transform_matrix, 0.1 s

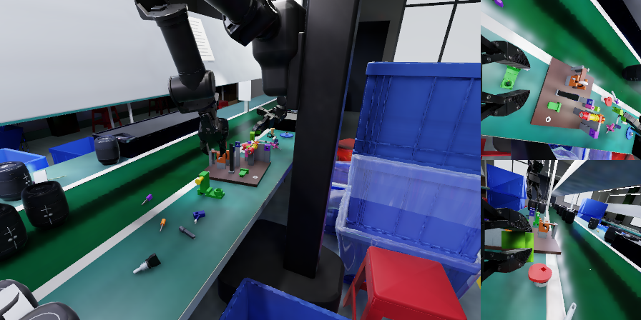R 195 -278 128, 33 88 -34, 17 -41 -89, 32. L 146 260 193, 24 -52 -82, -91 -42 0, 44. Camera -341 1039 533, 40 -83 -38, -90 -43 0
right matrix: 0.927 0.167 0.335 0.195 -0.242 -0.415 0.877 -0.278 0.286 -0.894 -0.344 0.128; gripper: 0.032
left matrix: 0.343 -0.908 0.241 0.146 -0.746 -0.420 -0.517 0.260 0.571 -0.003 -0.821 0.193; gripper: 0.044

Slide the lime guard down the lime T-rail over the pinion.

right matrix: 0.929 0.077 0.362 0.177 -0.340 -0.210 0.917 -0.219 0.147 -0.975 -0.169 0.137; gripper: 0.000
left matrix: 0.343 -0.908 0.242 0.146 -0.745 -0.420 -0.518 0.260 0.572 -0.002 -0.821 0.192; gripper: 0.045
